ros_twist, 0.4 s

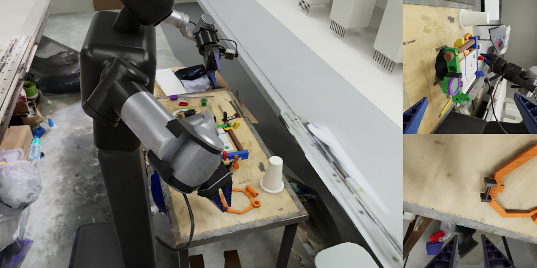R 268 -281 60, 25 -24 -94, 80 60 6, 28. L 328 267 210, 17 -91 -38, 6 -37 93, 101. Camera 113 -981 905, 9 78 -62, 99 -12 0

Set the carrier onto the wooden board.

right_twist: {linear: {x: 0.036, y: 0.051, z: -0.012}, angular: {x: -0.28, y: -0.15, z: 1.17}}
right_gripper: {position: 0.028}
left_twist: {linear: {x: 0.000, y: 0.000, z: 0.000}, angular: {x: 0.00, y: 0.00, z: 0.00}}
left_gripper: {position: 0.102}
